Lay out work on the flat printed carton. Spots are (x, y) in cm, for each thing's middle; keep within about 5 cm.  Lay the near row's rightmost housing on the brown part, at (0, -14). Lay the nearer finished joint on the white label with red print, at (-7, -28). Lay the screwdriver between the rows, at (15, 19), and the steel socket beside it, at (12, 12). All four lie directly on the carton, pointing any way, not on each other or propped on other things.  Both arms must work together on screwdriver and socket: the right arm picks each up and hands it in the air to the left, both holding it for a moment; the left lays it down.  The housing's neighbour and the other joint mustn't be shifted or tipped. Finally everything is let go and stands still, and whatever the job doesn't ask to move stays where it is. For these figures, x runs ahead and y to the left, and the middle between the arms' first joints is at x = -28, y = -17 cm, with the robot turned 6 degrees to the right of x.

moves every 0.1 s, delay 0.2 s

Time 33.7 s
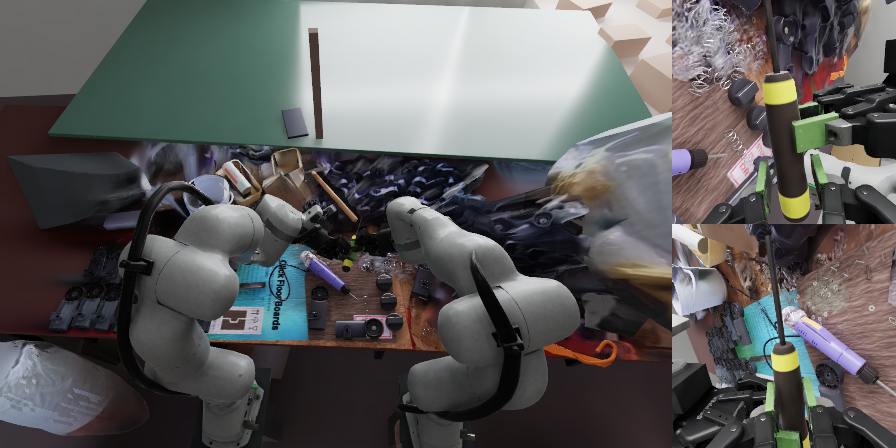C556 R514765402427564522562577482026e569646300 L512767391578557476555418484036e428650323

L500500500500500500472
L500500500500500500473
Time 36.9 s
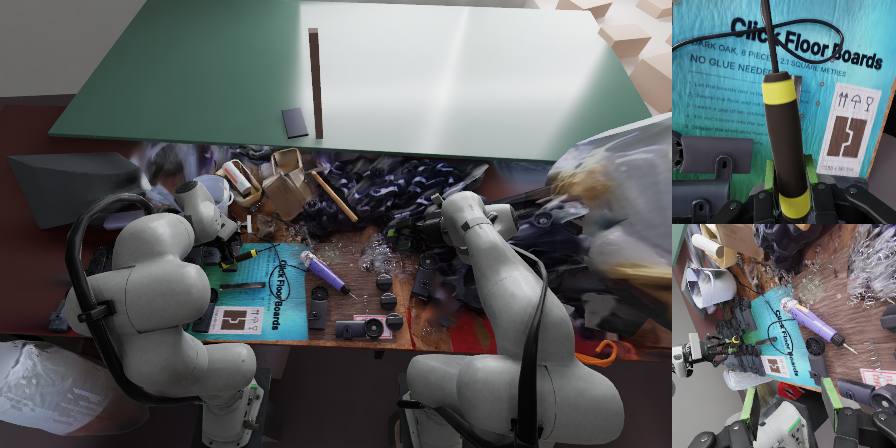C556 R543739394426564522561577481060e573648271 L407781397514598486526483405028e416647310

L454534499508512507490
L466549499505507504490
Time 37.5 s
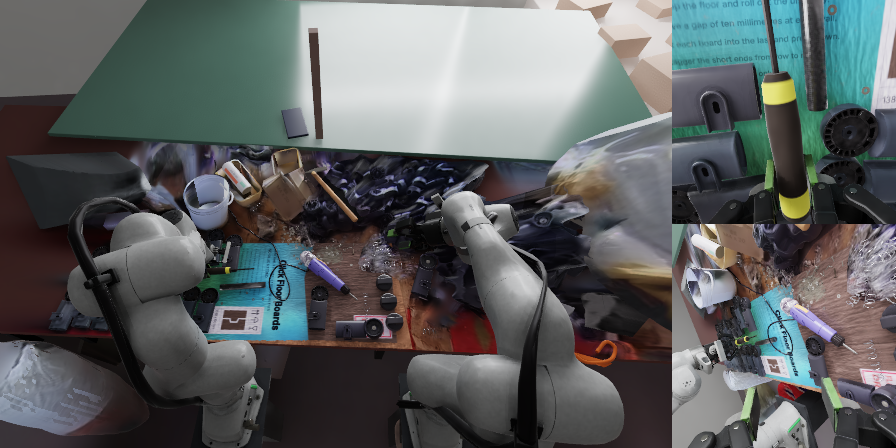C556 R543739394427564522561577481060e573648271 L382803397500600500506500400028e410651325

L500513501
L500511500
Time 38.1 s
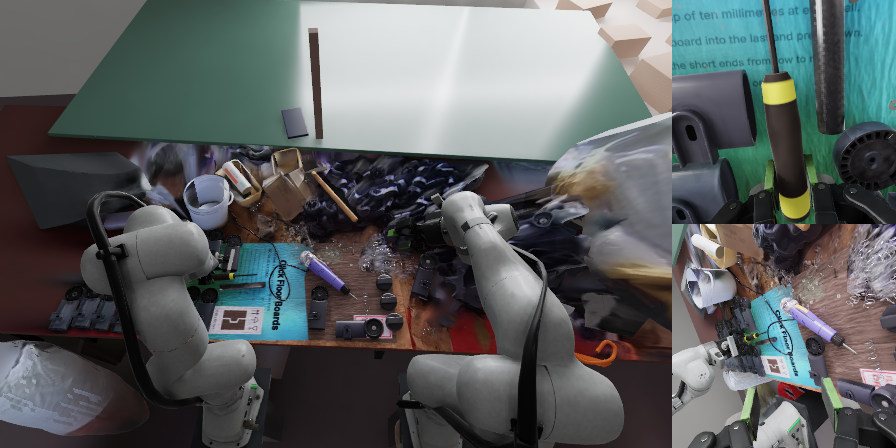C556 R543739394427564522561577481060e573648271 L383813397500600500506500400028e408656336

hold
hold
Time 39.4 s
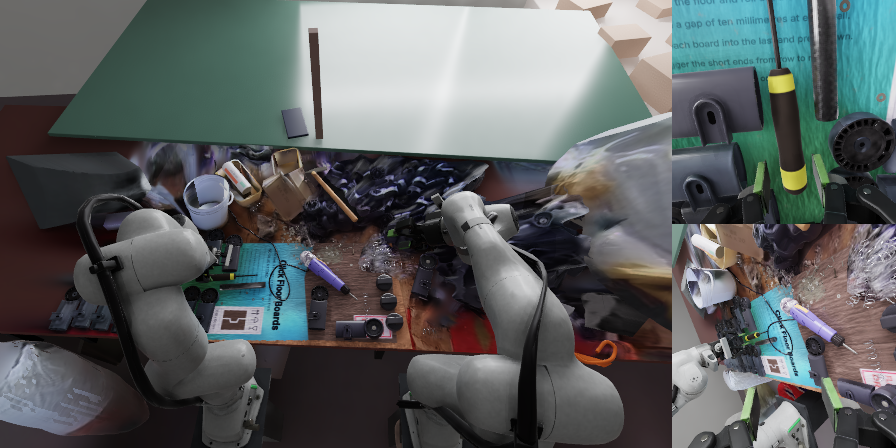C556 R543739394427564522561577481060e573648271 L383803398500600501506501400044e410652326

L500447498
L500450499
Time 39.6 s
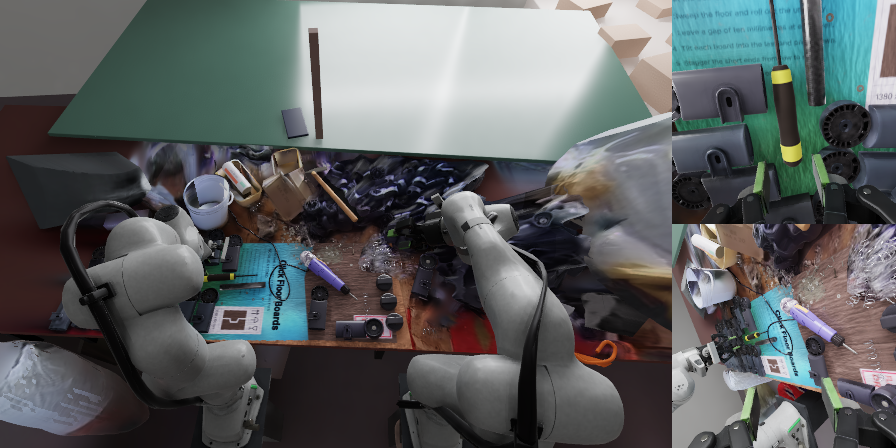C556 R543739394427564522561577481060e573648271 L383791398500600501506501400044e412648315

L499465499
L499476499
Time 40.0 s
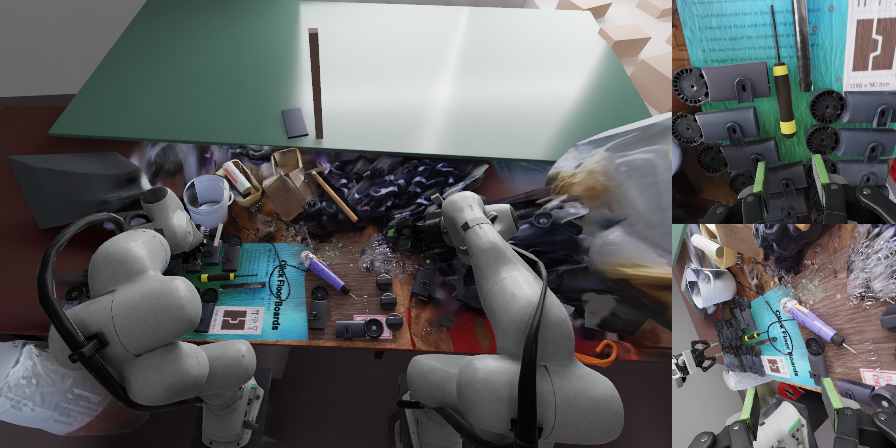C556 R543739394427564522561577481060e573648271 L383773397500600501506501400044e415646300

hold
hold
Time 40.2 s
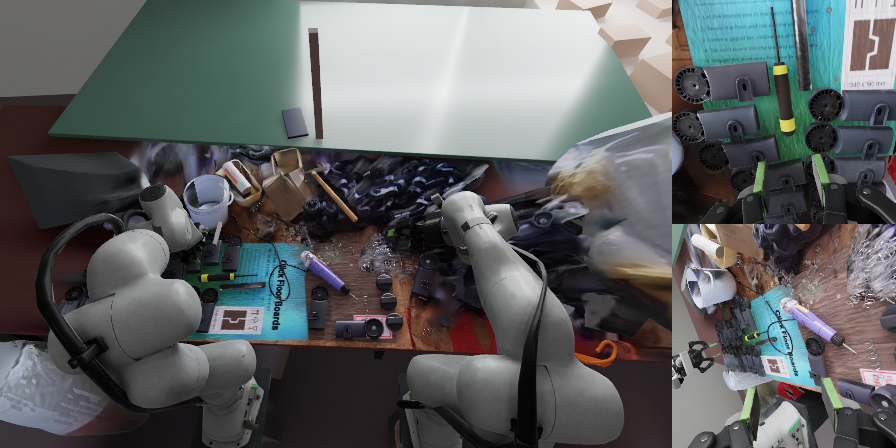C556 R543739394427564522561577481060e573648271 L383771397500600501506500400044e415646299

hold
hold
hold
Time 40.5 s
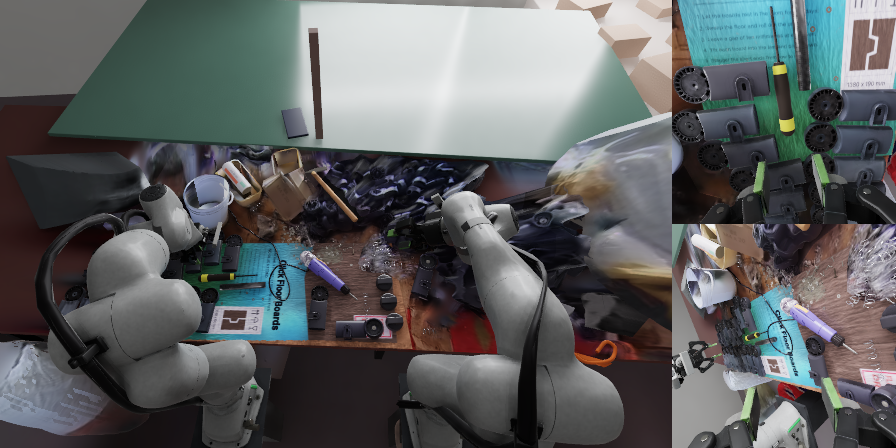C556 R543739394427564522561577481060e573648271 L383771397500600500506500400044e415646299

hold
hold
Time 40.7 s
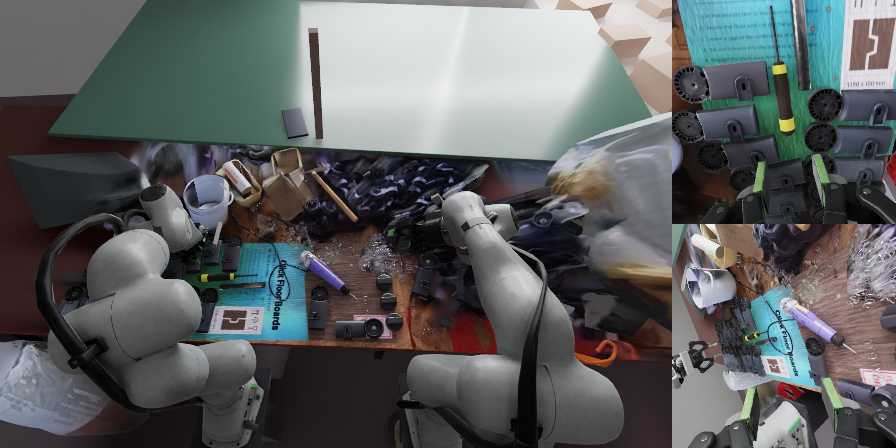C556 R543739394427564522561577481060e573648271 L383771397500600500506500400044e415646299

hold
hold
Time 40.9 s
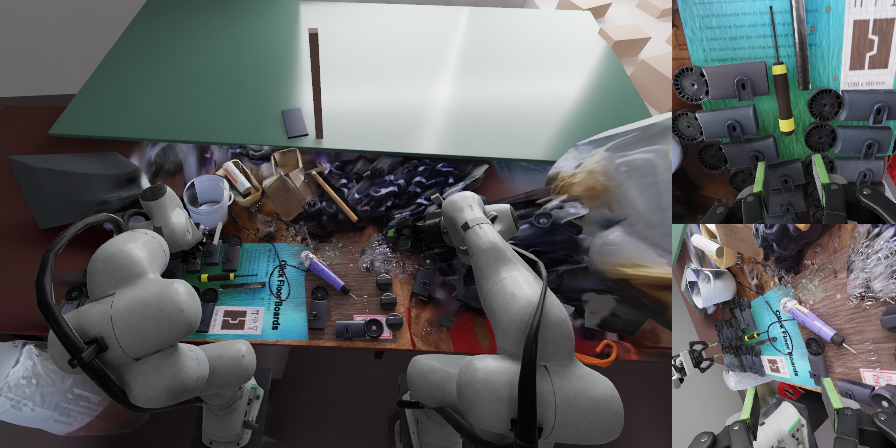C556 R543739394427564522561577481060e573648271 L383771397500600500506500400044e415646299

hold
hold
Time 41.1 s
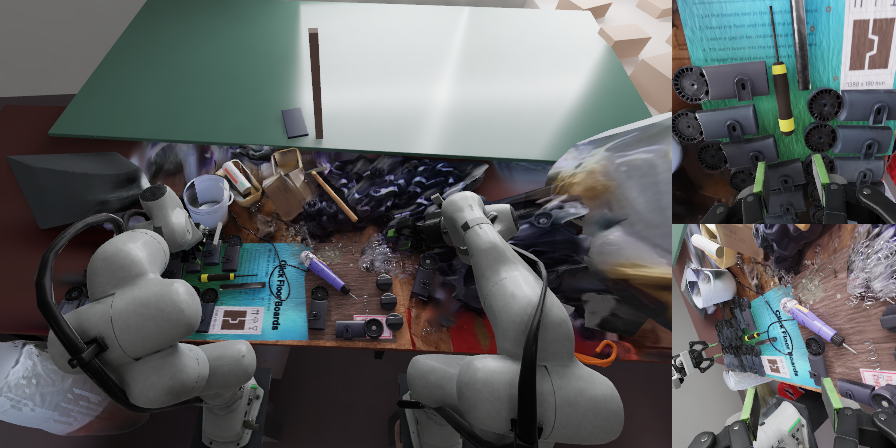C556 R543739394427564522561577481060e573648271 L383771397500600500506500400044e415646299

hold
hold
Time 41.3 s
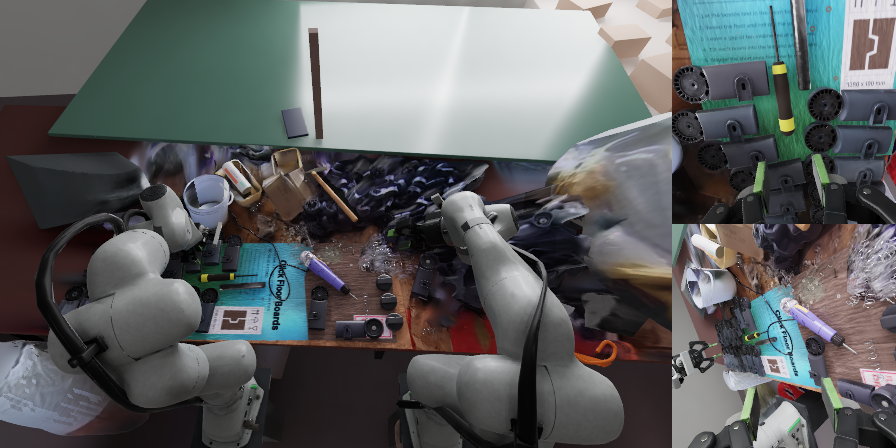C556 R543739394427564522561577481060e573648271 L383771397500600500506500400044e415646299

hold
hold
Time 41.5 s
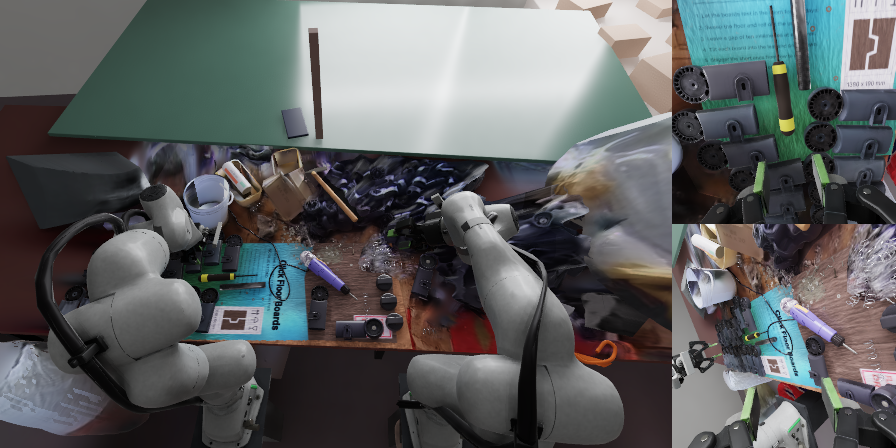C556 R543739394427564522561577481060e573648271 L383771397500600500506500400044e415646299

done
